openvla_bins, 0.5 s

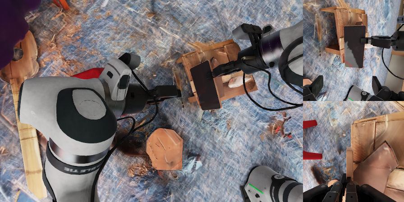R 209 -89 615, -58 21 79, 77 -18 62, 6. L 51 -10 519, 75 -3 66, 64 -21 -74, 89. Camera 772, 14 -8 -99

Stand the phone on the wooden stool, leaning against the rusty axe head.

127 127 127 127 127 128 0 128 128 128 128 128 128 255
